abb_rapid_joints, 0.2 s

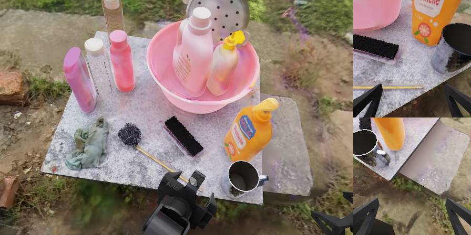R joints 1 45 -1 -122 -49 -3 70, 376 -299 139, 62 25 -75, 36 -93 -1, 99. L joints 14 -4 -24 100 15 -11 -56, 454 -2 73, 64 -52 -56, -62 -78 1, 91. Camera 303 108 690, 49 -11 -86, -8 -99 8
T_ROB_R: MoveAbsJ [0.9,45.4,-0.7,-121.6,-49.3,-2.6,69.5], vmax, fine, tool0;
T_ROB_R: g_MoveTo 99.2;
T_ROB_L: MoveAbsJ [13.7,-3.8,-24.2,100.2,14.9,-11.4,-55.9], vmax, fine, tool0;
T_ROB_L: g_MoveTo 90.9;

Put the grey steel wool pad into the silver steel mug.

T_ROB_L: MoveAbsJ [11.1,-2.8,-19.7,100.7,8.8,-2.5,-54.7], vmax, fine, tool0;
T_ROB_L: g_MoveTo 83.4;
